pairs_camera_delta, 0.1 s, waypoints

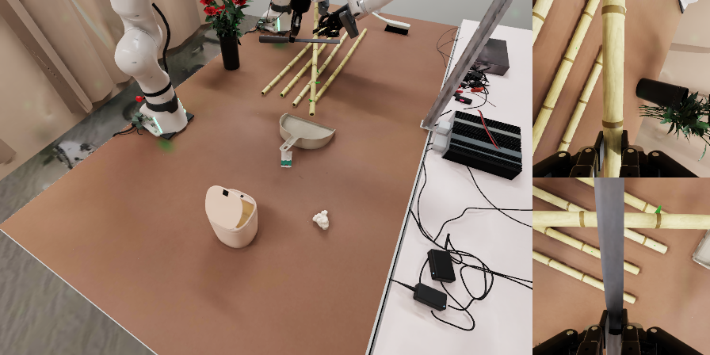R 104 -567 1066, -15 52 84, -8 84 -53, 17. L 231 -665 1209, -78 21 59, -62 -41 -67, 21. Camera 770, -3 -61 -79

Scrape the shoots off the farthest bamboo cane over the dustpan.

R: position x=-7 y=-35 z=+31 rotation rx=-0.2 ry=+5.8 rz=-1.0 grip=-16 | L: position x=-16 y=-1 z=-23 rotation rx=-0.6 ry=-9.3 rz=+5.9 grip=-20
